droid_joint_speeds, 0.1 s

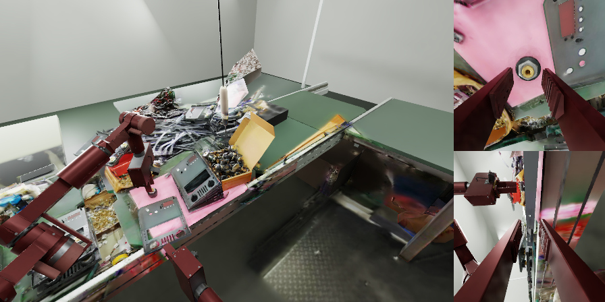R joints 102 -105 -120 -79 57 13 21, 456 179 26, 71 69 -12, -11 -6 -99, 21. L joints 7 86 -44 -47 -47 105 54, 703 307 59, 0 0 -100, -99 -12 0, 33. Base. Camera 139 0 638, 81 -1 -58, -1 -100 0

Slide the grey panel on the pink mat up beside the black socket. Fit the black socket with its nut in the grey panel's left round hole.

[0.07, 0.01, -0.07, 0.00, -0.19, -0.03, 0.39, 0.77, 0.01, 0.00, 0.00, 0.00, 0.00, 0.00, 0.00, 0.64, 0.000, 0.000, 0.00]
